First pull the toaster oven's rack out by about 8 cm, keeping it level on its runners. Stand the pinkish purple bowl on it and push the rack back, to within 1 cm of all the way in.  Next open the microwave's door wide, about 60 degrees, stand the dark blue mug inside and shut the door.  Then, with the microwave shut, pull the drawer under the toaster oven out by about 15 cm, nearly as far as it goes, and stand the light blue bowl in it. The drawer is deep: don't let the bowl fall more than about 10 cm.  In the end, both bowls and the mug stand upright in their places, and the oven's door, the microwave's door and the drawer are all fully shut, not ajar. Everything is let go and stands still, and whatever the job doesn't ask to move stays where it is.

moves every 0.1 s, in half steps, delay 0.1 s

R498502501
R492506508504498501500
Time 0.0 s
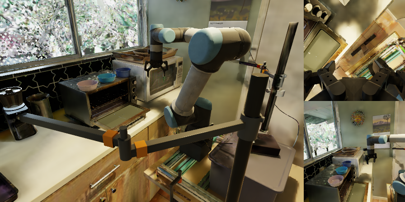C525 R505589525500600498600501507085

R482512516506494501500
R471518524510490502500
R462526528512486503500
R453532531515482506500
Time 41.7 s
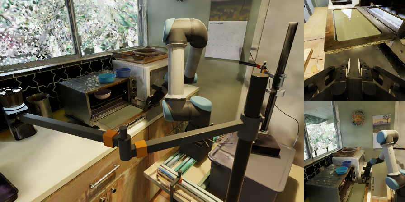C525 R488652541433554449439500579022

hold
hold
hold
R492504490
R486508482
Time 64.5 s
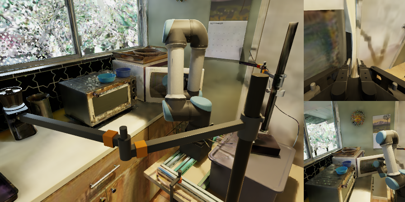C525 R583621559581537545548500412014

R497498489500502500500
R497498489
R496496491
R496498493502502500500
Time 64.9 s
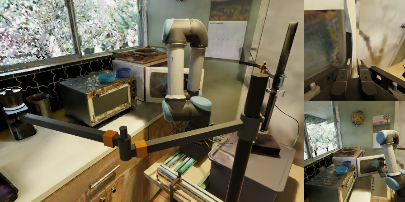C525 R583621557582537543547500412014

R496498493
R498498493500504500500
R498496493
R497496495
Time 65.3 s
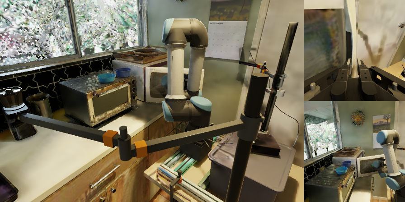C525 R583622556583538542545499411014

R497496495
R498496493
R498496493502502500500
R498498493
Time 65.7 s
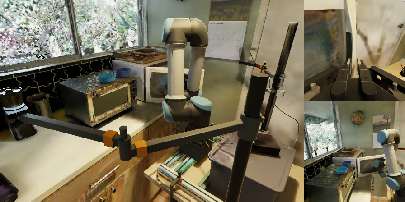C525 R582621555583538541545499411014

R497498495
R498498493
R498496493502502499500
R497496495
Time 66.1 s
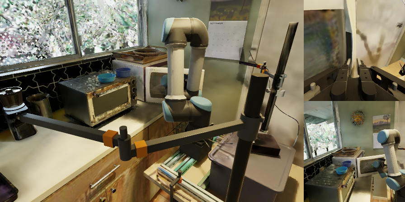C525 R582621554583538541544500410014

R497498497
hold
hold
hold
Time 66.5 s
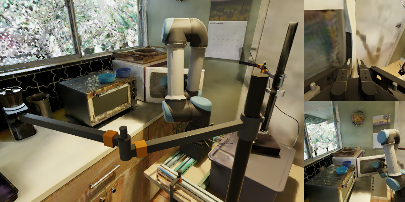C525 R582621553584537540543500410014

hold
R492496500500500500508
R484496500500500500508
R475494500500500502507
R475494500
R477486494496496507500
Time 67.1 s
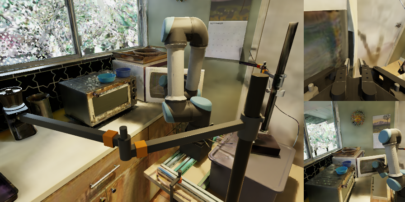C525 R579621553584538540543500410022

R480482489493492511500
R486482488495492513500
R489484487492492515500
R492482483490492516500
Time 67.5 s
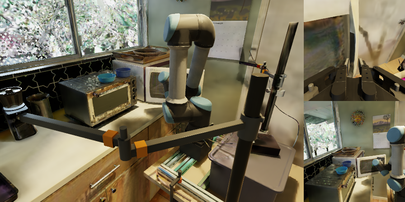C525 R576618552580543542547499411022

R493476480489490518500
R493478480489488518500
R493478480489488520500
R490478481489488520500
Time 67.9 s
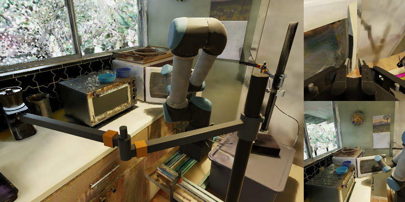C525 R574614548571556543553499415022

R492476482489490520500
R492476482489488520500
R492476482489490520500
R494484490493494511500
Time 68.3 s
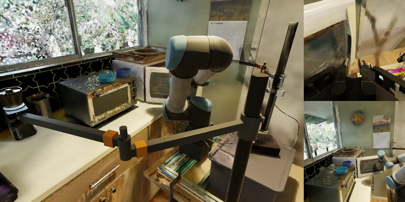C525 R572611544559568543559500419022

R499492498
hold
hold
hold
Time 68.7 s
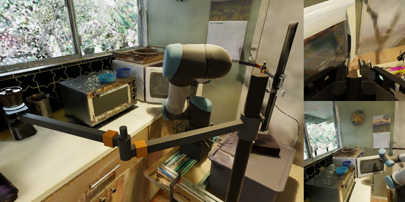C525 R572609543557571543561499420022

hold
R486498507502498509500
R450494518506494526500
R402486529506492549500
R364472526506494567500
R347458511502496575500
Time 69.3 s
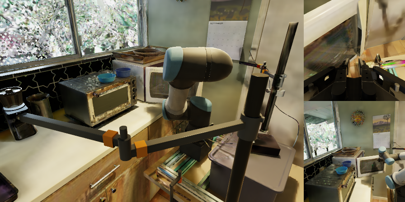C525 R560608547540579546562514423022

R359454494498498565500
R402464488497498545500
R454482493497500520500
R488494497
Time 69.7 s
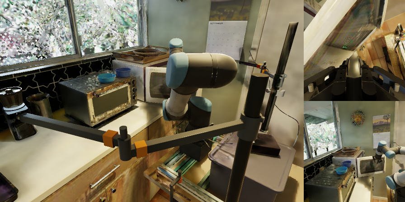C525 R538601547508588546554535423022

hold
hold
hold
R491498502499498504500
R467494510499498514500
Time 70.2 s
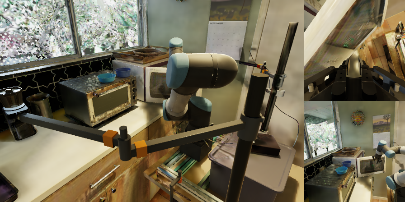C525 R537600546507589546553536423022

R431488522495498528500
R394480529492498541500
R364470532485498552500
R342462530479498559500
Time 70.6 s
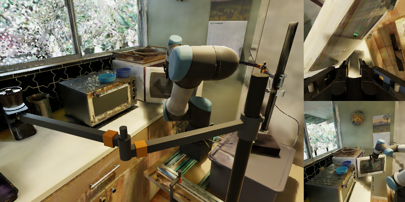C525 R523597550489590543547543422022

R326456526469500564500
R316450520463500565500
R316446511457500563500
R322444503454498559500
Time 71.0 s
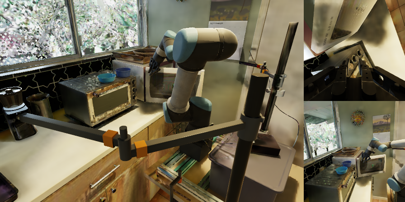C525 R491589555453584526529542414022

R338444496451498554500
R355446493451498546500
R383454491458498535500
R411466492467498525500
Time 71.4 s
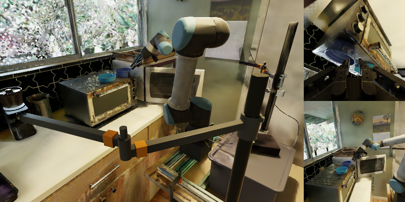C525 R462578555427568502519523404022

R448480495480498515500
R478492499490500506500
R494498499
hold
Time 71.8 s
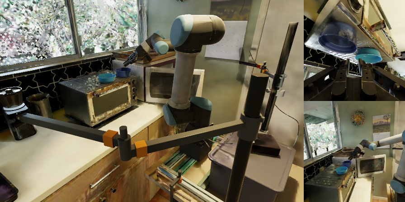C525 R453575554421561493518512402022

hold
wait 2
R496510501
R492520500
R490528500
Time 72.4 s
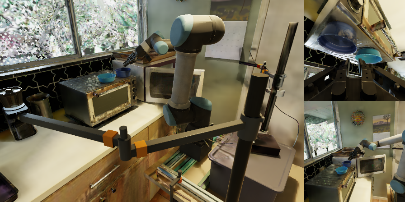C525 R452575554421561493518512402022

R492524498
R494524499
R494522499
R494522499
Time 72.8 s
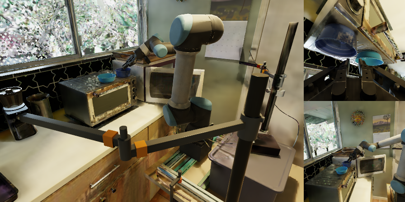C525 R451579554421561494518513402022

R494520499
R496518499
R496518499
R497514497
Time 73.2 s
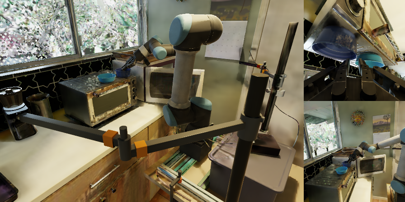C525 R450582554421561494518513402022

R497514497
R499514498
R498514500
R499514498
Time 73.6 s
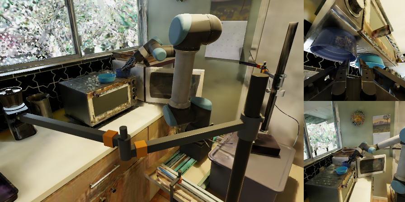C525 R449583554421561494518513402022

R497512497
R499512498
R498510500
R499512498
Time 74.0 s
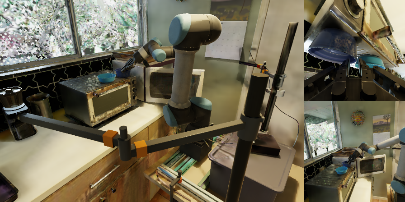C525 R449585554421561494518513402022

R499510498
R499510498
R498510500
R498512500
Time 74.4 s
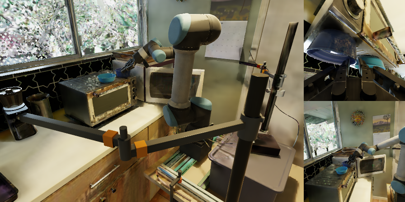C525 R448585554421561494518513402022

R499510498
R500510498
R499510498
R499510498
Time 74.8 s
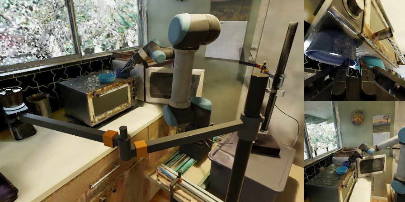C525 R448586554421561494518513402022

R500508498
R502506499
R502506500
R500506500
R500506500
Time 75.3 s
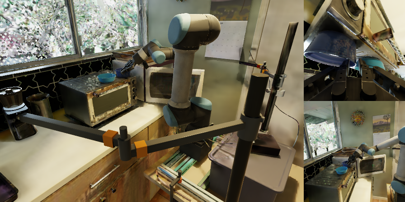C525 R448587553421561493518513402022

hold
hold
hold
R502500500500500500478
R502500500500500500478
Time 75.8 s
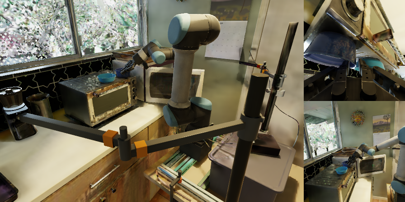C525 R448588553421561493518512402021

R500500500500500500479
R500500500500500500493
R500500500500500500493
R500500498500500500493
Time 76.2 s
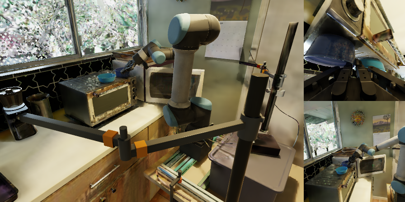C525 R448588553421561493518512402007

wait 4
R502488500
R504476501
R506472501
R505470503
R507466504
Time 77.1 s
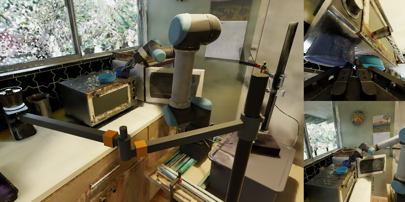C525 R449585553422562493518512402007

R505464505
R505464503
R505464503
R505464503
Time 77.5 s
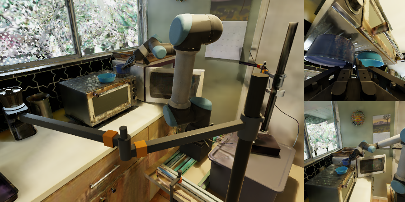C525 R450580553422562493518511402007

R503476505
R501486504
R500492502
R500492502
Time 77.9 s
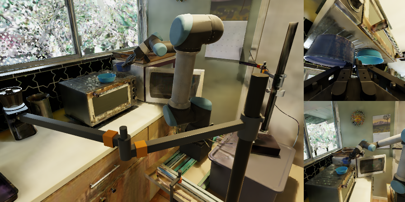C525 R450577554422562493518512402007

R500492502
R500492502
R500494502
R500496502
hold
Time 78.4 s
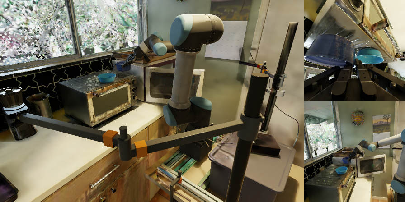C525 R450576554421561493518512402007

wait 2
R504498501
R519494505
R541486508500500498493
R562480509501500496493
R577474507501500494493
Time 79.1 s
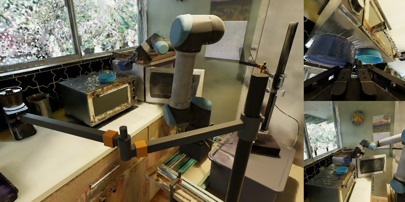C525 R455575555422562493518512402007

R588470502
R594466495501500494493
R595464485
R591464473
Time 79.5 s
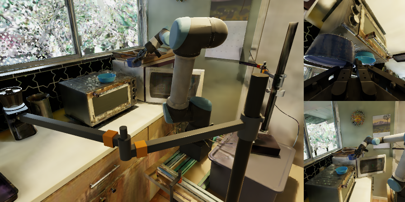C525 R471569555424564494518512402007

R585464466
R574466461
R560470459
R547476462500500502493
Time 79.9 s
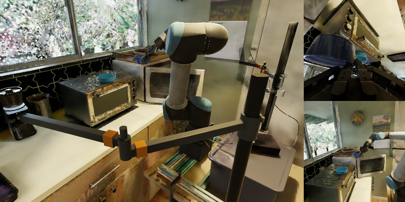C525 R485563549424565494518512402007

R533482469
R519488480
R509496490
hold
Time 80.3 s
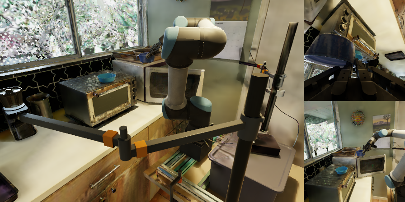C525 R491559543423564494518512402007

hold
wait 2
R511504513
R546510549499502498493
R596518592499506498493
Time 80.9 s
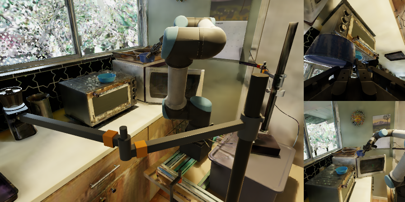C525 R492559544423564494518512402007

R650526624499508498493
R693532633498508500493
R721536624500508502493
R729538599499508504493
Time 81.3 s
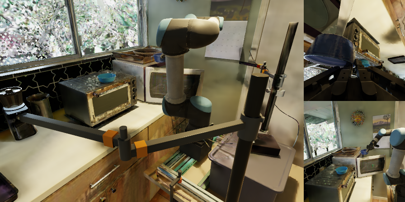C525 R516563563424565496514511402007

R716536569500506506493
R679530541500504508493
R617520519500502506493
R552508507
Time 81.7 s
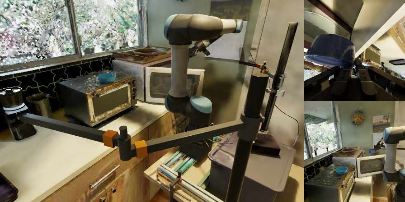C525 R558570578421562500510512401007

R512502501
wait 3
R499506506
R496522526
R489546553
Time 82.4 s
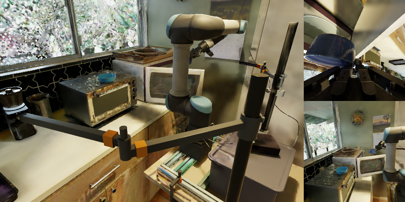C525 R562571579421561500509512401007

R478570579500500498494
R462590596499500496494
R445606606
R425618611
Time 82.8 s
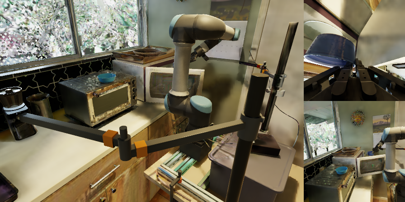C525 R557584594422563500510512401007

R409626607
R393626599
R382624584500498502494
R376616568
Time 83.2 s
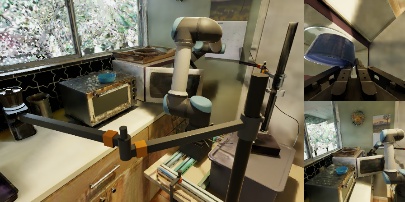C525 R541607613423563500510512401007

R383604549501498504494
R395586531499498504494
R417566518
R447542507
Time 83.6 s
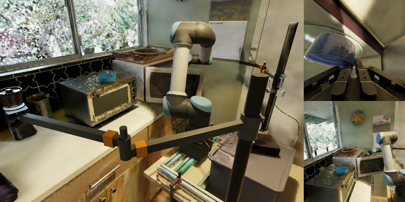C525 R521624622421562499511512401007

R475520502
R490506498
R496502499
R496502499
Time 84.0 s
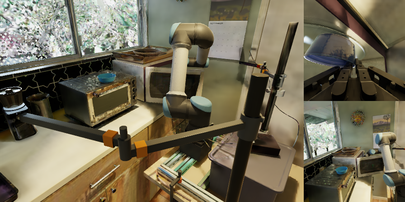C525 R517628623421562499511512401007

R496500499
R496500499
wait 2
R487504501
R477506502
R472508503
R477508502
R479508503
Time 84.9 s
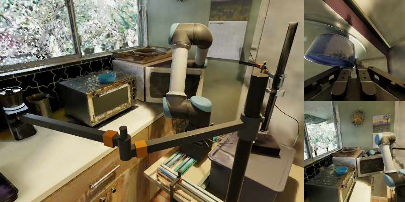C525 R513629624421562499511512401007

R479508501
R481506501
R483506502
R485506502
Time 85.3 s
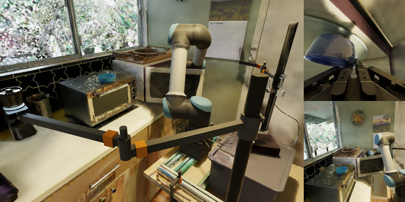C525 R509630624421562499511512401007

R487506503
R487506501
R489506501
R489504501
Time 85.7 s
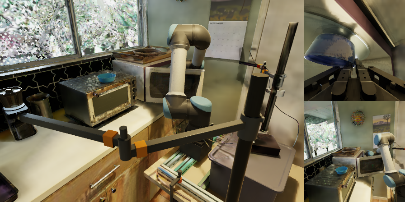C525 R507631624421562499511512401007

R491504502
R493504502
R493504502
R493504502
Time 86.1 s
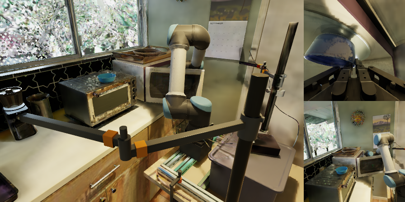C525 R505632624421562499511512401007

R493504502
R496504501
R496504501
R496504501
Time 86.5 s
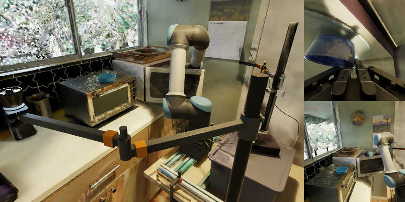C525 R504632625421562499511512401007

R496504501
R496504501
R496504501
R496504501
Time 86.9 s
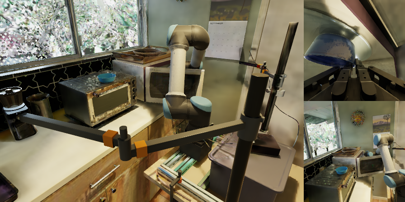C525 R504633625421562499511512401007

R496504501
R494504500
R494506500
R496504501
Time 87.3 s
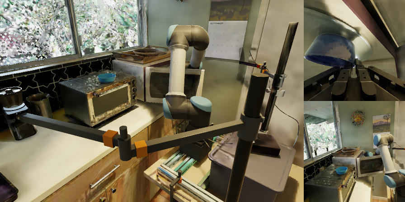C525 R503633625421562499511512401007

hold
hold
hold
R500500500500498502516
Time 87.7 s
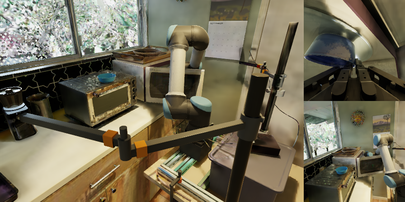C525 R502633625421562499511512401007

R500500500500498502516
R502500500500500500516
R502500500500500500506
R510490500
